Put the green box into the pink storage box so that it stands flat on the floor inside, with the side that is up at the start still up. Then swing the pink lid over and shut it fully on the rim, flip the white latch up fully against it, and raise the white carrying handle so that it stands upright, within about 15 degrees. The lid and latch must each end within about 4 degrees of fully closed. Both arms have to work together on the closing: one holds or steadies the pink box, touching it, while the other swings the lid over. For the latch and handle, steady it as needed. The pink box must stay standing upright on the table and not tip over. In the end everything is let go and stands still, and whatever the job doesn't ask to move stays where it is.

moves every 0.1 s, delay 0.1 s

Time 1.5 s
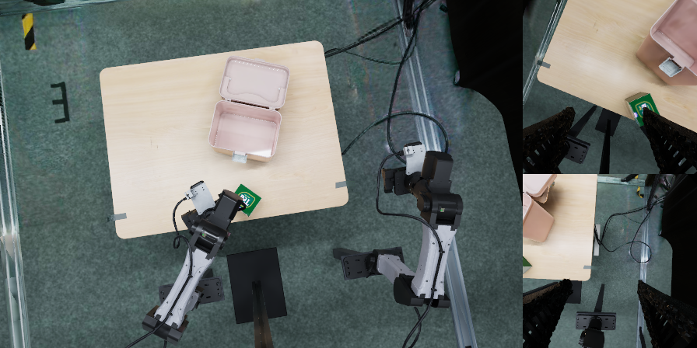C583 R603791287493589545598498518094 L468814262474589536585503553094

L520512505503483501500
L519509506504484500500
L521507507506485500500
L528512508505485500500
L523510505504488501500
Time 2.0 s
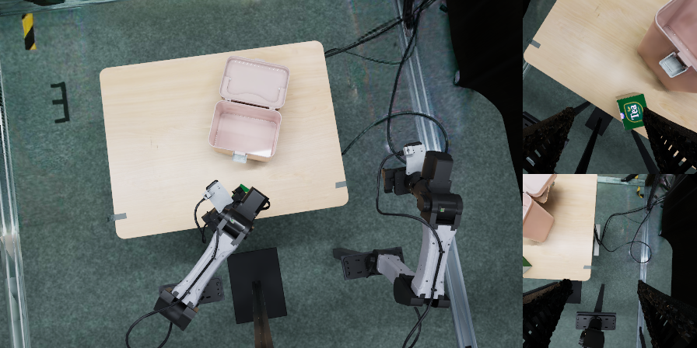C583 R603791287493589545598498518094 L481823263468589532576504565094

L522511506504488501500
L522510507505488500500
L525513508504488501500
L521512507503490501500
L517509506503491501500
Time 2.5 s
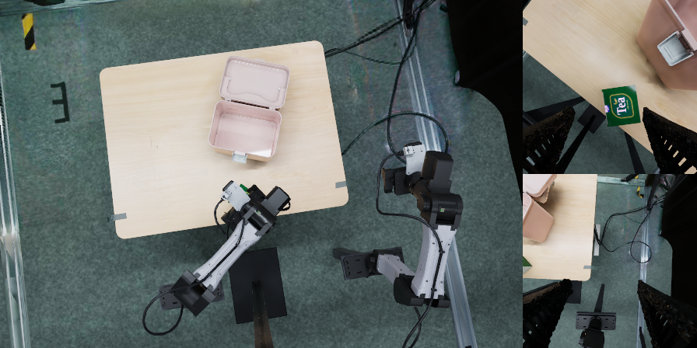C583 R603791287493589545598498518094 L491832265465589528568504573094

L513505505504492501500
L512503505503493501500
L510503504503494501500
L508502504502495501500
L506501503502496501500
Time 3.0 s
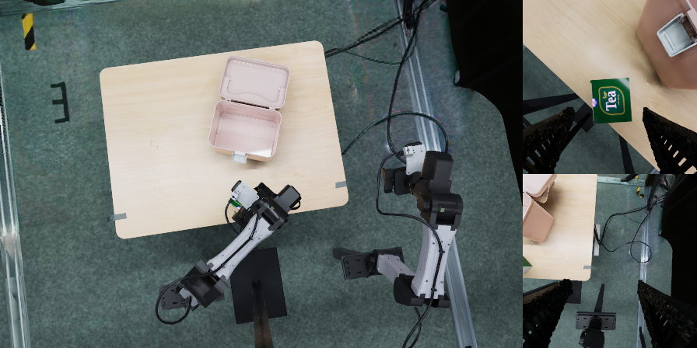C583 R603791287493589545598498518094 L496836266463589527563503578094

L507501503502496502500
L507501503501496502500
L507502503501496502500
L504500501501497502500
L500498500500498502500
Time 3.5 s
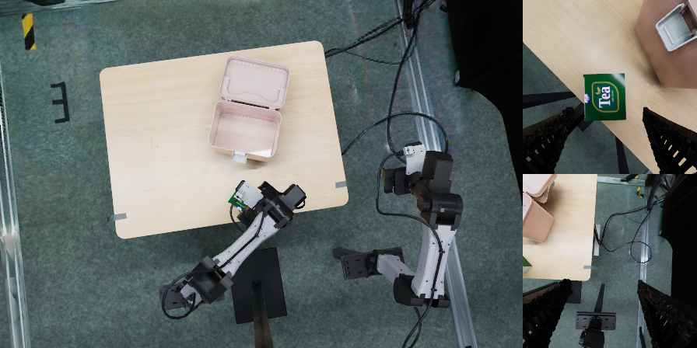C583 R603791287493589545598498518094 L499838267463589527560501580094

L499497500
L499496500
L499497500
L499497500
L498497499
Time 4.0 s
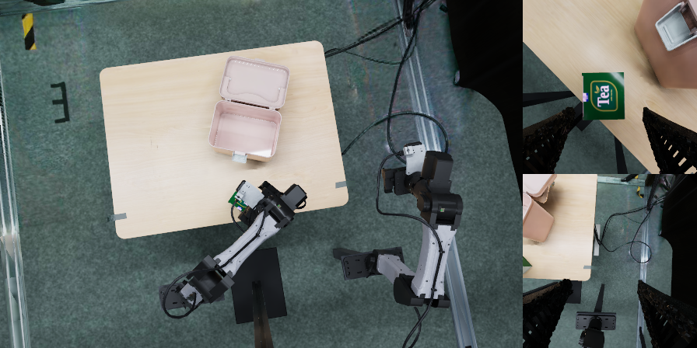C583 R603791287493589545598498518094 L500838267463589527560500580094

L496498498499500503500
L495499497499500503500
L495499497499500503500
L496499498
L498499499
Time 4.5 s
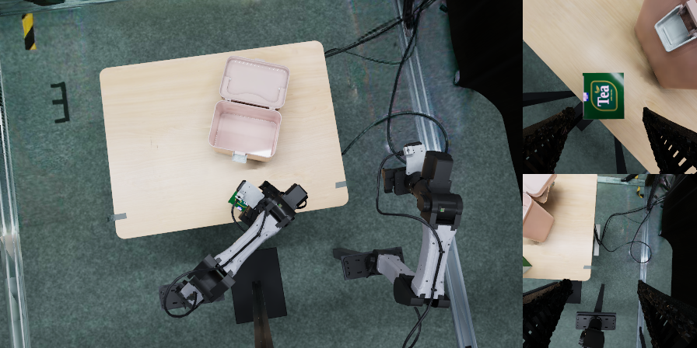C583 R603791287493589545598498518094 L500837267462589526559502580094

hold
hold
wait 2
L497514498
L494526495500499500500
L494528495
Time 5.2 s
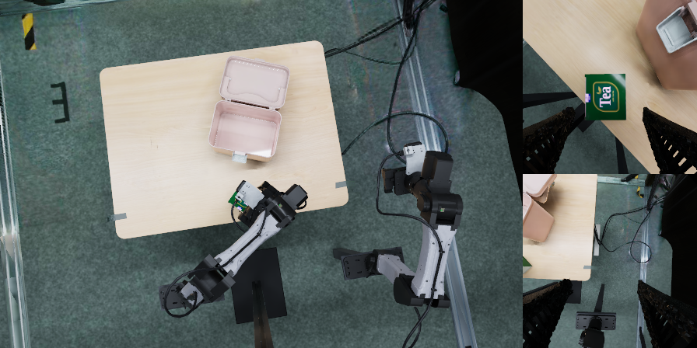C583 R603792287493589545598498518094 L498840265459588525559505580094

L495526501502499498500
L498521508504499496500
L496521509503499496500
L496518510503499496500
L495516510503499496500
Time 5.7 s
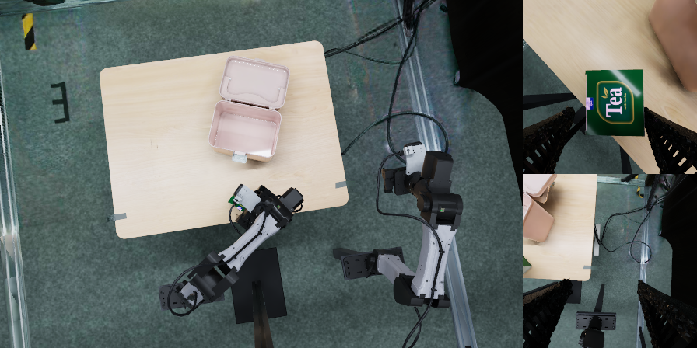C583 R603792287493589545598498518094 L496848264459588524559505581094

L495514509502500497500
L495514508
L495513508
L494514507
L494514507
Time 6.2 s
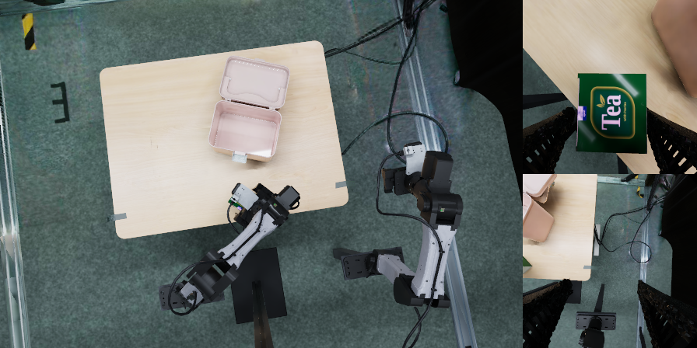C583 R603792287493589545598498518094 L495851266460588525558503582094

L495511506
L496509505
L496508504
L496508503
L496508503
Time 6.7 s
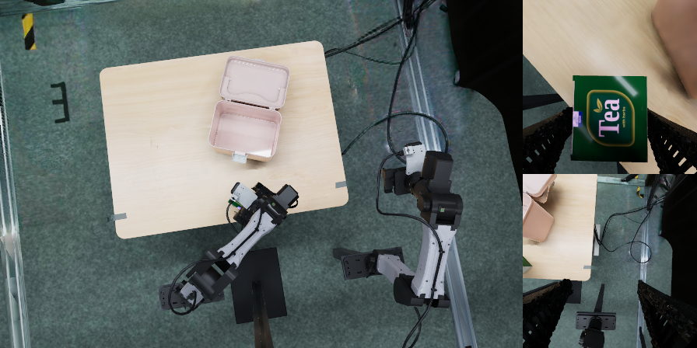C583 R603792287493589545598498518094 L495853267460588526558502582094

L497506503
L499503502
hold
hold
hold
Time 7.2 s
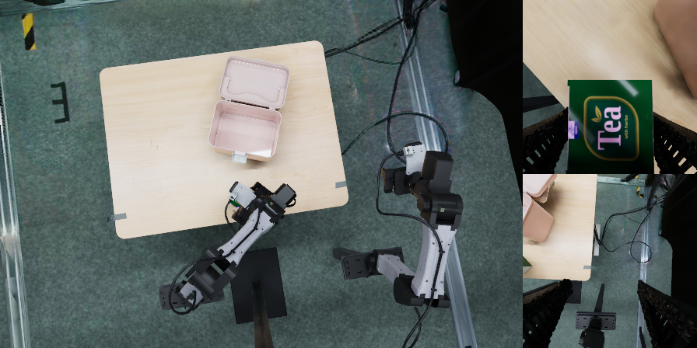C583 R603792287493589545598498518094 L494854268461588526559502581094

hold
L499499500500500500460
L499499500500500500460
L500484501500501500460
L500469503500503500460
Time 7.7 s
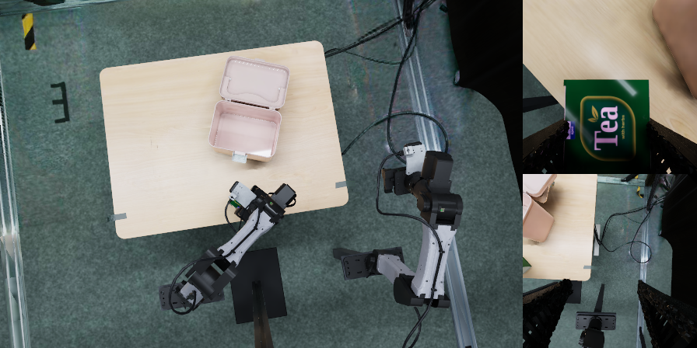C583 R603792287493589545598498518094 L494854268461588526559502581066

L499462504501504500460
R493507509503497502478 L500450507502506500460
R487513517506494503478 L498442507502508500490
R482517523509492505489 L497436508503510500490
R477512526513489506479 L496434510503513500490
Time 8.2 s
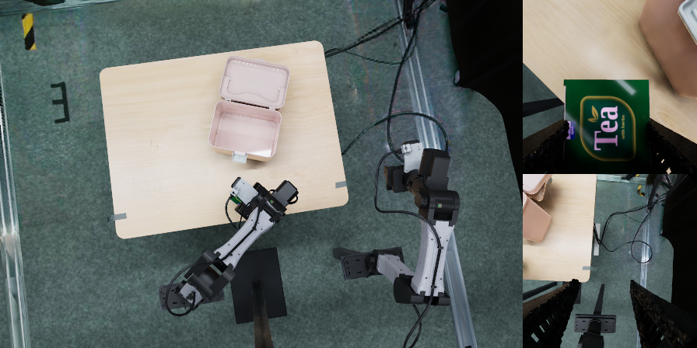C583 R602798290492590544598499520073 L495844271463588529565502576066

R474506528516488507480 L494434510503515501490
R474502527517488507490 L494438509503516502490
R472502529517487508477 L494438510504517502490
R471503531517486508477 L495437510504518501490
R471502530517486508489 L495439510504517501490
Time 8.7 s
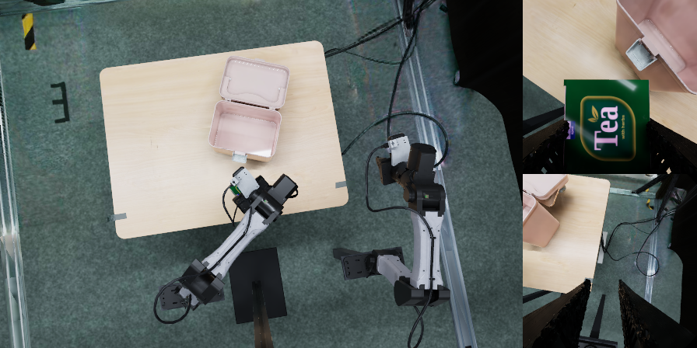C583 R595807299482583552595502530031 L495827276468588536578502563066

R468504532518485509479 L495440516505519500490
R466506534518485509480 L495443520505521500490
R470502528516487508490 L496453517505518500490
R468502530515487508490 L499462522505519499490
R466505533515487508490 L502472528504522498490
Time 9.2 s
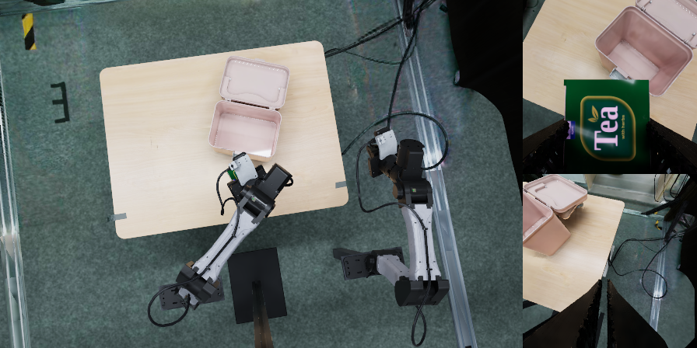C583 R586812308469573561591504542000 L493813284474586544589503546066

R467508530513487507500 L505475530504520497490
R465510529513487507500 L508478540506521495490
R464507530514487507500 L514484547507522495490
R465504528513488507500 L516491546507521495490
R463505529513488507500 L517493550507522494490
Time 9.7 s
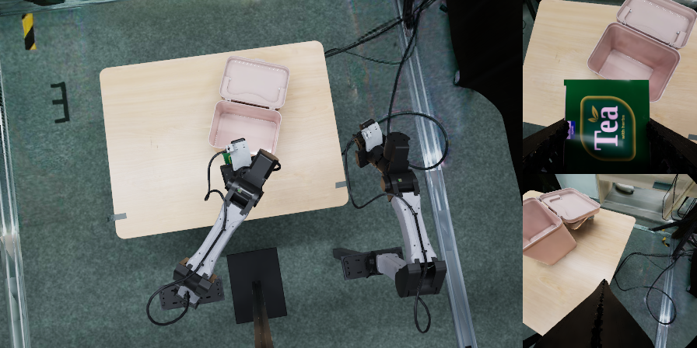C583 R576820318458565563585504553000 L489812295482587547596506526066

R462505529513488508500 L518490552508523493490
R464504525512489508500 L519485551510521493490
R463506524512489508500 L518484553511522493490
R464504523512490508500 L519484551511522493490
R465503522511490508500 L519483550511521493490
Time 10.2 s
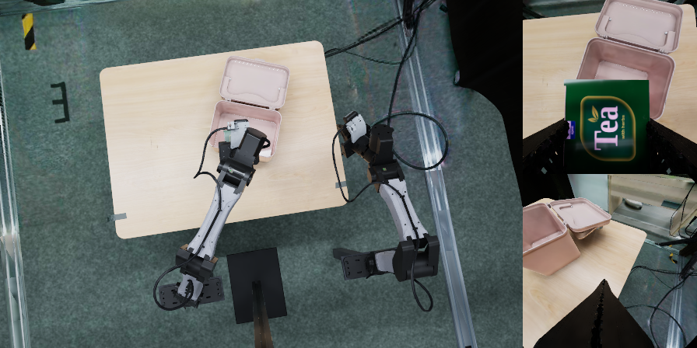C583 R565826327448556565579501562000 L489815310493587549600506504066

R474499515508492507500 L518482538510516493490
R477498513507493506500 L518481531509514493490
R478495512507493506500 L518479527509513493490
R477497512507493506500 L517479527509512492490
R478498511506494506500 L513482523508510493490
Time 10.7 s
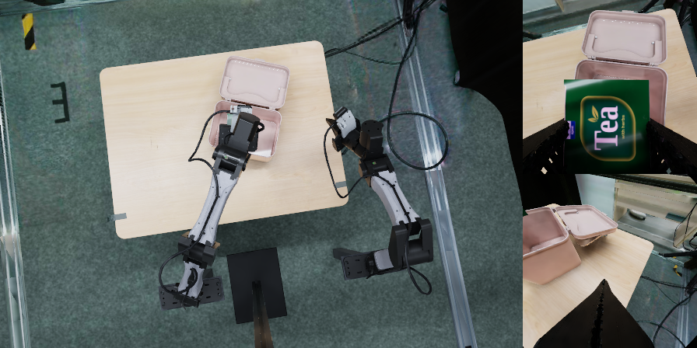C583 R558830332443550565575500566000 L490816321501585552599505490066

R480494511506494506500 L512484519507509494490
R482492510506494506500 L513484518507508494490
R482492509505495505500 L514483517507507493490
R482491509505495505500 L513484516506507493490
R482490510505495505500 L511484515506507494490
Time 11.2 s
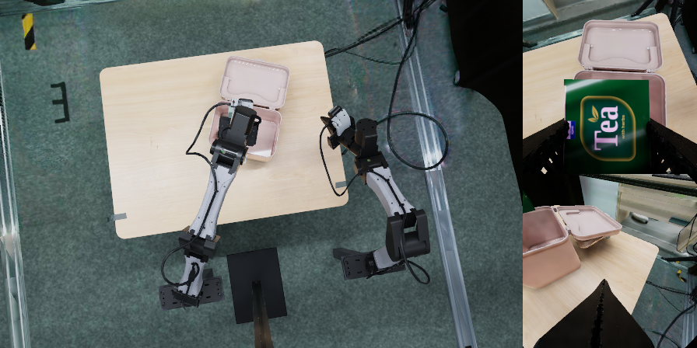C583 R555832334440548564573499568000 L491816325505585553599504484066

R484489510505495505500 L511484513505506494490
R487488508505496505500 L511485509505505494490
R488486506504496505500 L511485507505504494490
R489486505504496505500 L511486505505504494490
R489488504503496504500 L510486505505503494490
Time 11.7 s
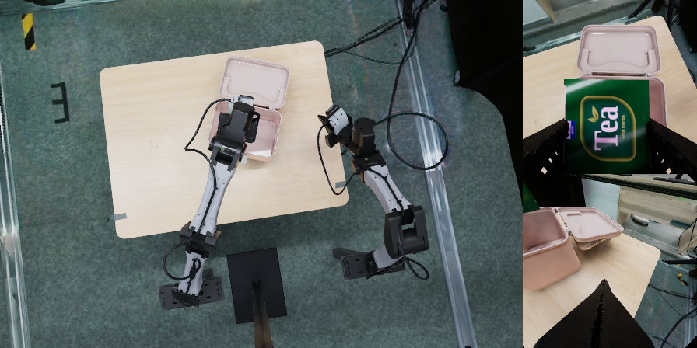C583 R554833335439546565572498569000 L491816327506584553598504482066

R489488504503496504500 L510486505504503494490
R491490504503497503500 L509486506505503495490
R494493502502498503500 L507486506505502496490
R497498501 L505488506505501497490
L503489505504500498490
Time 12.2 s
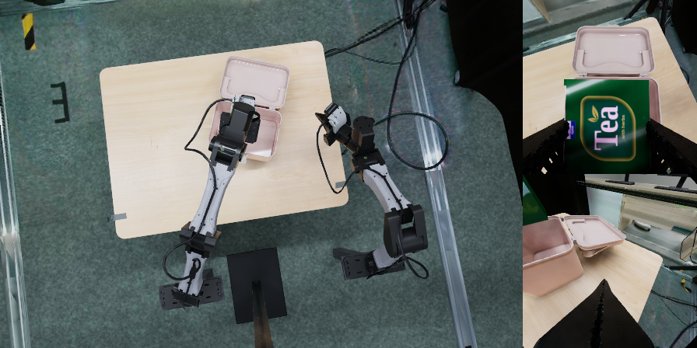C583 R551829336435541564570499571000 L493815327511584553598500479066

L502490505504500498490
L501492503
L500497501
hold
hold
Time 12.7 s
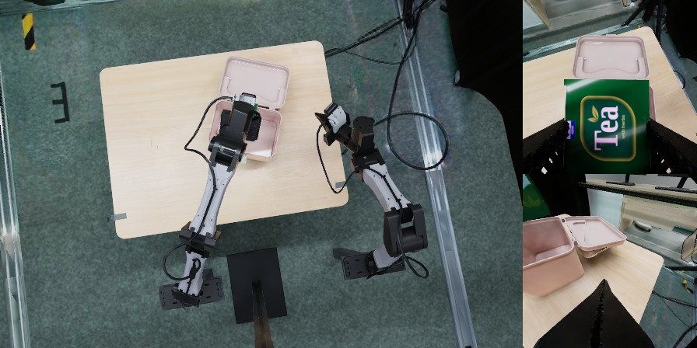C583 R551830336435541564570499572000 L494813328513582557598499479066

L499500498
L499500498
L499500498
L499500498
L499500498
hold
L499498499
L499497499
L499497499
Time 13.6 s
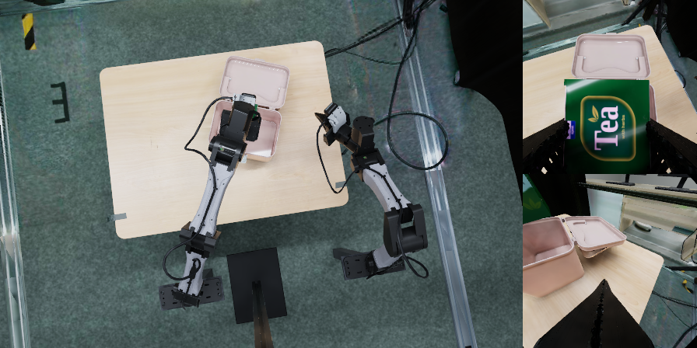C583 R551830336435541564570499572000 L494813328512582556598500479066

L499497499
L499497499
L498513500495498502490
L497528500490497503490
L497542500488497504490
L497566499485497505490
L496582496482497506490
L498581498486498505490
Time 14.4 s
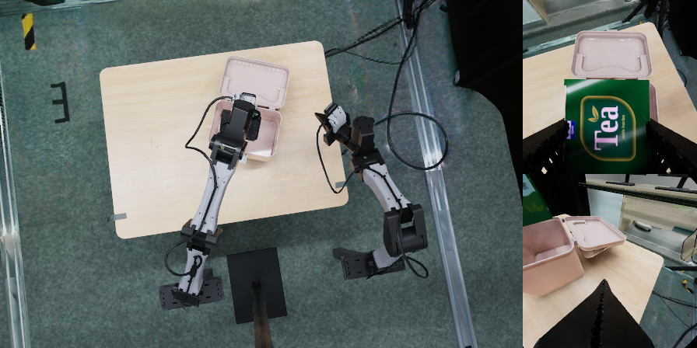C583 R551830336435541564570499572000 L493822327510587548598500480066

L500564504494498502490
L501558508
L501532509
L502518512505498498490
L502512512506498498490
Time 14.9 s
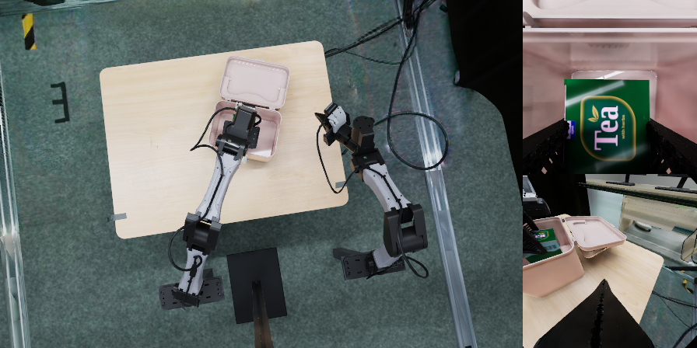C583 R551830336435541564570499572000 L493844325507591540598501480066

L501517507504498499490
L500518504
L500514504
L500510505502498499490
L500505505
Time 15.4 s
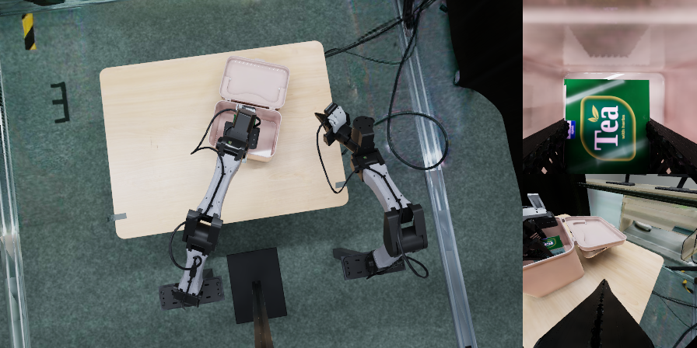C583 R551830336435541564570499572000 L493852326508591542598501480066

L500505504
L499509502
L499512500
L498513500
L499513500
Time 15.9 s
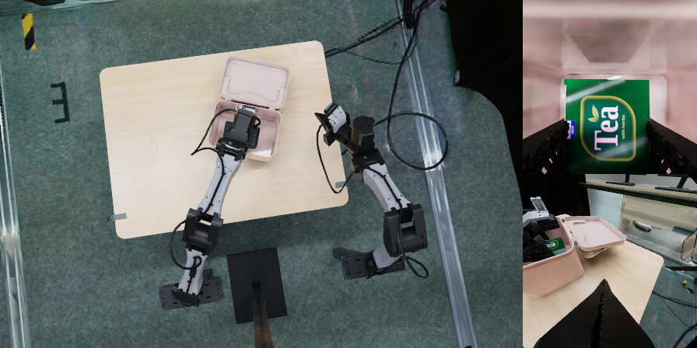C583 R551830336435541564570499572000 L493853327508590544598500480066

L499512500
L498511498
L498511497
L498511497498498501490
L498511497498498501490
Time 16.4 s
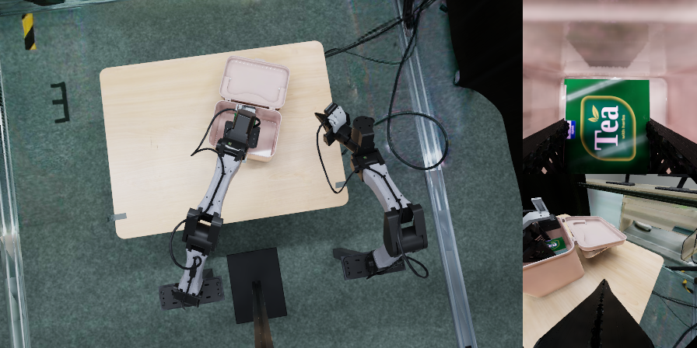C583 R551830336435541564570499572000 L493853328509589545598500480066

L498511496497498501490
L498511496497499502490
L498511496497499502490
L498510496497499502490
L498510496497499502490
L498510496497500502490
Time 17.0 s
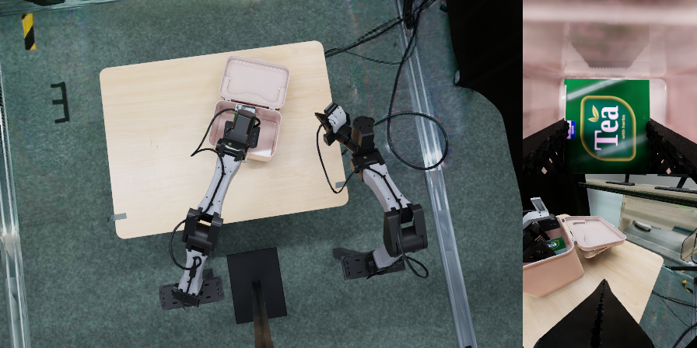C583 R551830336435541564570499571000 L493853328509589546598500481066

L498510496497500502490
L498510496497500502490
L498509496497500502490
L498509497497500502490
L499509497
L499508497
L499508497
L499508497
L499507498
L499507498498500501524
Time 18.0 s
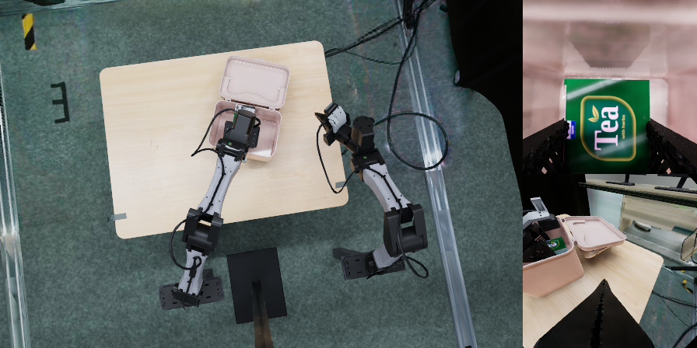C583 R551830336435541564570499571000 L493853328508589546598500482066

L499507498498500501524
L499507498498500501520
L503495502
L504485505504501497500
L504485505504501497500
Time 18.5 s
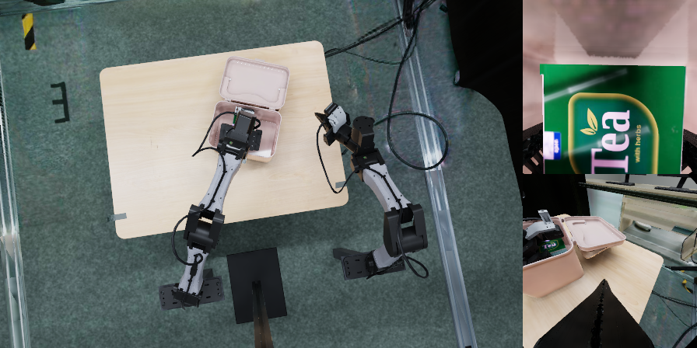C583 R551830336435541564570499571000 L491859326505591540598503482088

R497505506501500501500 L504470505504501497500
R493510511502499503500 L504455504504501497500
R492510512503499503500 L504453505504501497500
R490509514504499504500 L504445505505501497492
R488503515505499505500 L503442501503501497492
R487500516506499506500 L503441500503501498500
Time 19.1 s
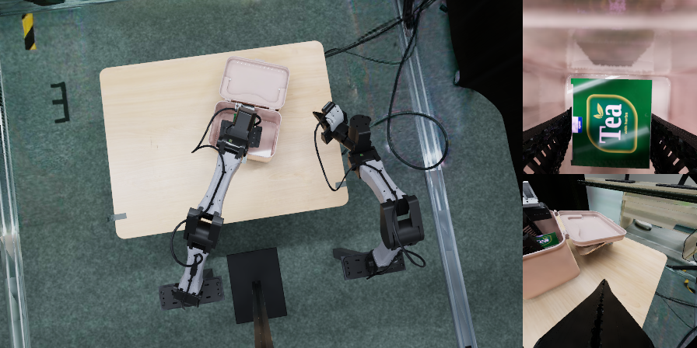C583 R549836340435540564570499571000 L492848327505591541598503482081

R486503518507499507500 L503441500503501498492
R485506519507499508500 L501449496500501498492
R484507521508499508500 L497459495503501498482
R483507521508498509500 L492471495506501498486
R483504521508498509500 L486482494508501498482
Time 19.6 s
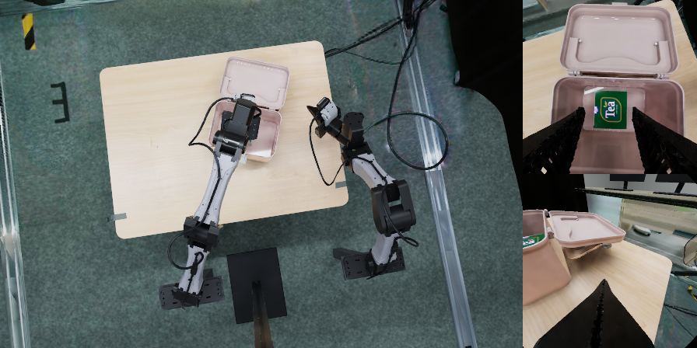C583 R545843347433533566570499571000 L492831328506589545598502483060

R483503521509498509500 L484466503517501496488
R483502519508498509500 L475454512521502494489
R484503516508497508500 L467452516522502494494
R486502513506497507500 L466460516518503495500
R486502512506497507500 L466475511514504496495
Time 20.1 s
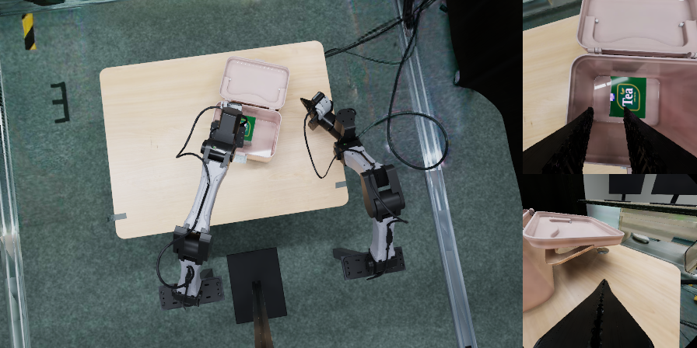C583 R541848355431523568570499571000 L478831325504587549599503487043

R486503512506497507500 L470483508512505496495
R486504510505497507500 L475486505511506496500
R486508510505497507500 L485491506511506497500
R486508510504497507500 L494496508510505497500
R487507509504497506500 L504492509512506497500
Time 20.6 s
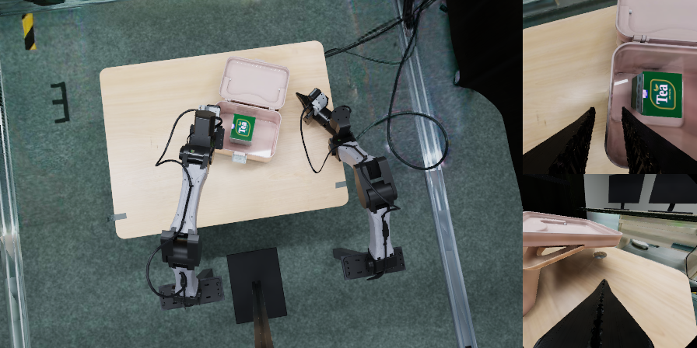C583 R537851361430515569570498571000 L466838323504587549599502487038

R490503504503497505500 L507486511513506496500
R493500500502497504500 L507482512513505497500
R494497498502497503500 L506478513513504497500
R495498498501497503500 L505479511512504497500
R495500497500497502500 L505481509511504497500
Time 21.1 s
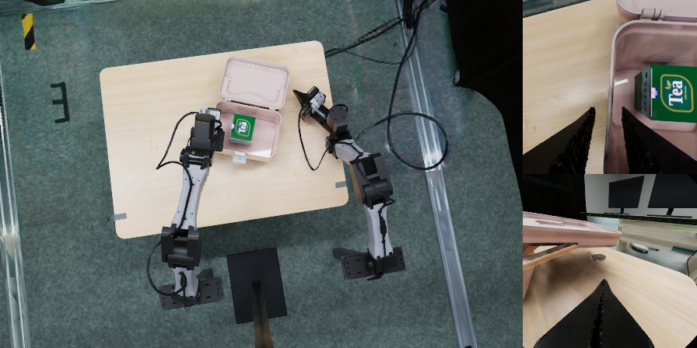C583 R536852363429511570570498571000 L467842324506586551599502486038

R495501497500497502500 L505483507510504497500
R495502497 L504486505508504498500
R496502497 L504486504507504498500
R497501498 L504486503506504498500
L503485503506504498500
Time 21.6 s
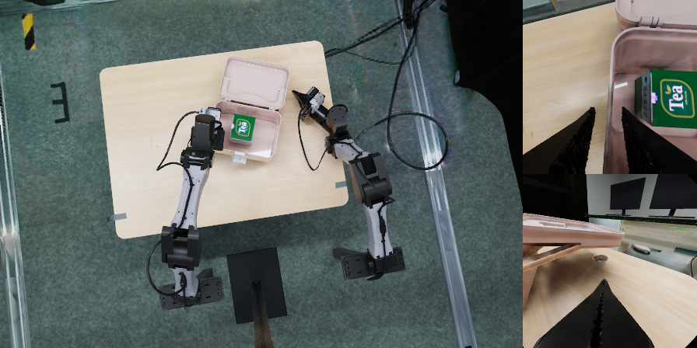C583 R535852362427510568568500573000 L467843326507584554599502486038

L503485502506504498500
L503485502506504498500
L503485502506504498500
L503486502505503498500
L502487502504502499500
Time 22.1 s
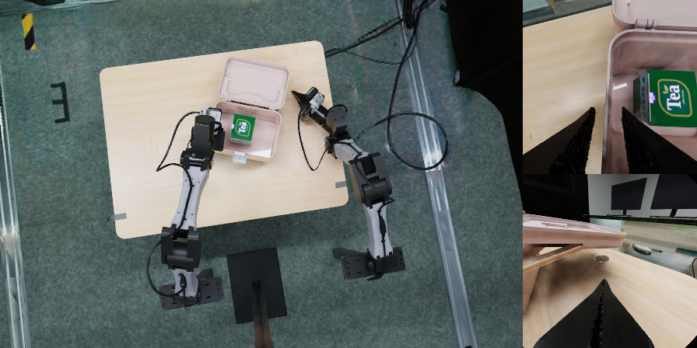C583 R534852362427510568568500573000 L468842325509583555599501483038

L501487503504501499500
L500489504504500499500
L500492503
L499497503
hold
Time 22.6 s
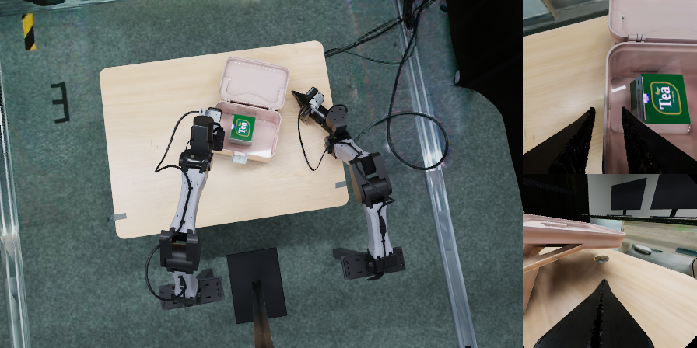C583 R534852362427510568568500573000 L468839326510581558598501482038

hold
hold
hold
hold
L500500500499500500476
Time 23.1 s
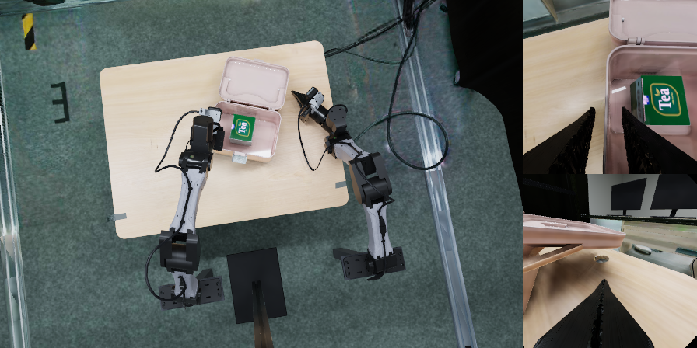C583 R534852362427510568568500573000 L468839326510580559598501482038

L499499499499500500476
R493500507 L499499499499500500474
R486498513 L499499499499500500485
R480500518
R478506518497502499500
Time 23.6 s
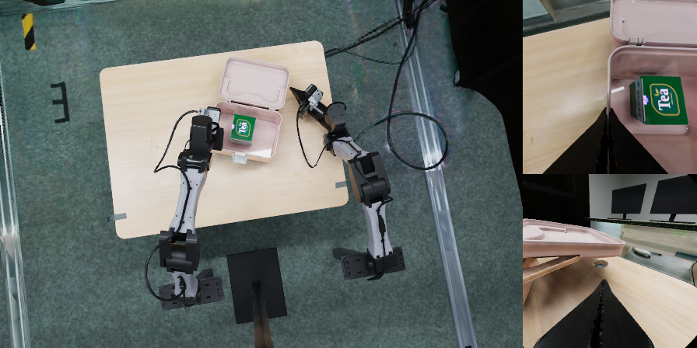C583 R531848366426506567567497574000 L468839326512580558598499482003

R481509517495503498500 L499501499
R486510518494504498500 L499503499
R495499519494504499500 L500503499
R502487520496504501500 L500503499
R505471518498504502500 L500503499
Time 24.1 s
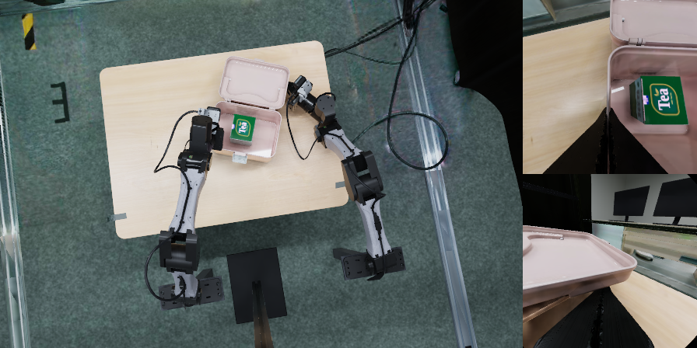C583 R523847371425507566566498575000 L468839326512580558598498483003

R506458519500505502500 L500503499
R505456516501504502500 L500503499
R504446512501504502500 L500503499
R504436508502504502500 L499503499
R505431505503504502500 L499503500
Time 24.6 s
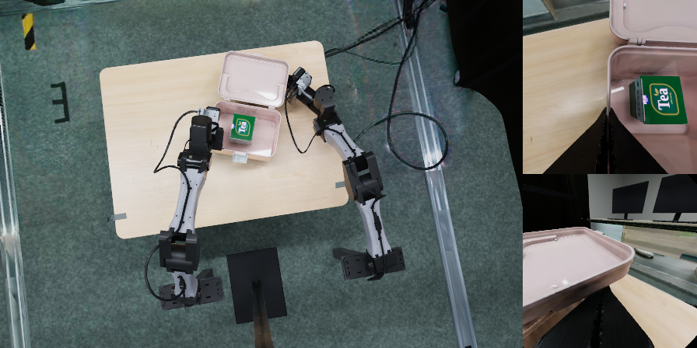C583 R522843375426510566567501574000 L468839326512580559599498483003

R504417500505504503500 L499503500
R504418500507504504500 L499503500
R504423500509504504500 L499503500
R504420497509504504500 L498503500
R503425494507503503500 L498502500
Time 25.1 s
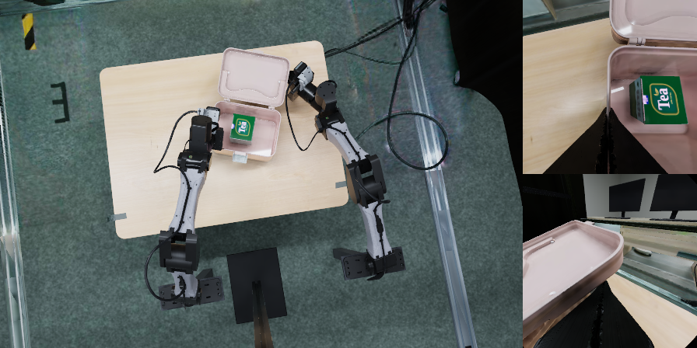C583 R524834376428512569569502572000 L468839326512580559599498483003

R500419485507503503500 L498502500
R499426485507502503500 L499502500
R497424478507502503500 L499502500
R493433476506501503500 L499502500
R490439467504501502500 L499502500
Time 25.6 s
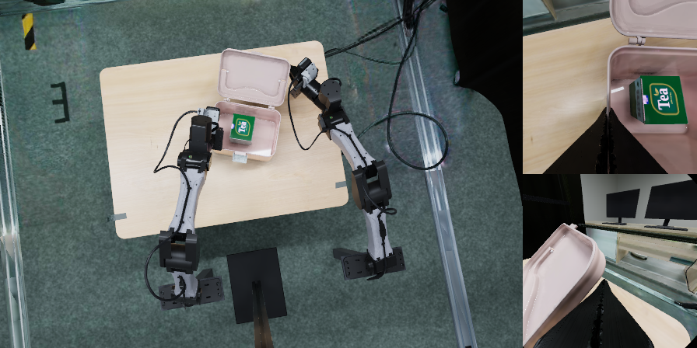C583 R525820373430509571572501570000 L468839326511580559599498483003

R487438461503501502500 L499502500
R487441461503500501500 L499502500
R485444459499499497500 L499502500
R485450459496499494500 L499503499
R486458460493499491500 L500503499
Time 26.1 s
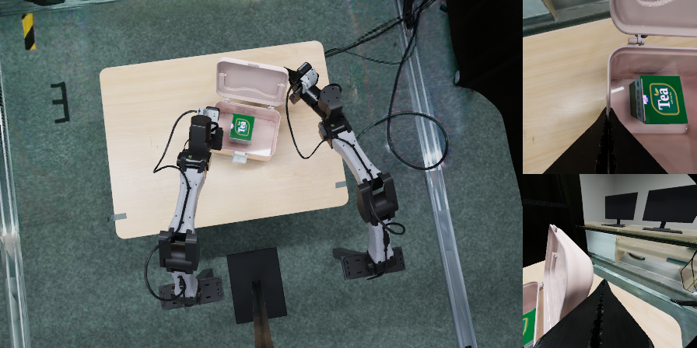C583 R523808365433513573574502568000 L467838327511580559599499483003

R488467465495499492500 L500503499
R490476469495499492500 L500503499
R491480473496499492500 L501503499
R492480474496499493500 L501503499
R491479473497498493500 L501503499
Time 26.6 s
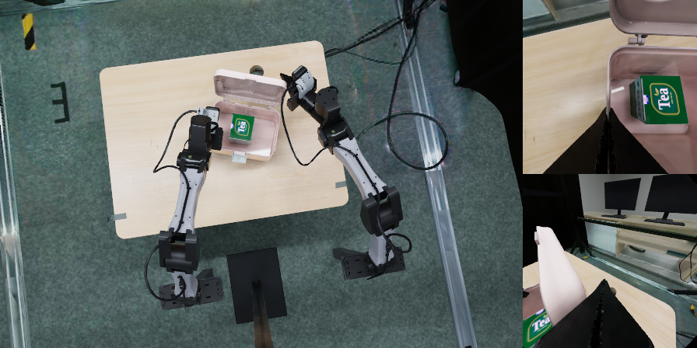C583 R521803358435524572575502566000 L467838327511580559599499483003

R491478472497498494500 L500503499
R490477473498497495500 L500502499
R490476473498497495500 L500503499
R491476474499497495500 L501503499
R493476477500497496500 L501502499
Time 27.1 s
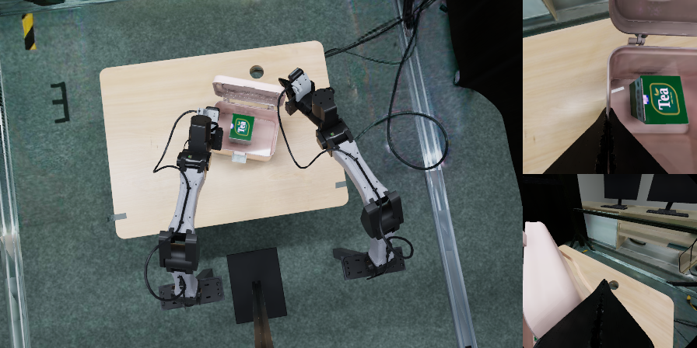C583 R520804355437532571575502566000 L467838327511580559599499483003

R493475479502497498500 L500502499
R494474481503497499500 L500502500
R494474482503497499500 L500502499
R494474482503497499500 L500502499
R494474482503497500500 L500502499
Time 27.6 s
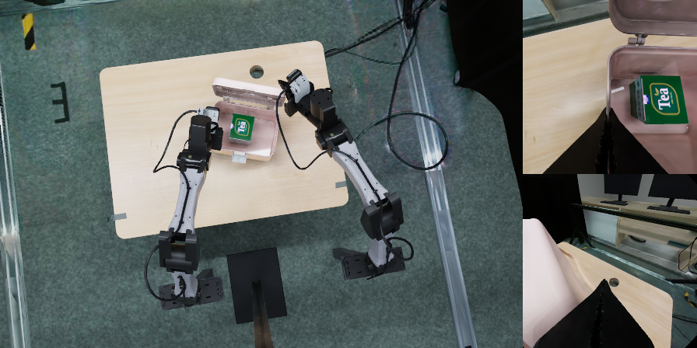C583 R520804353438535570575501566000 L467838327511580559599499483003

R495474485504497501500 L500502499
R496477490504498501500 L500502499
R500487496502499501500 L500502499
R502498501 L501502499
R503505503 L501502499
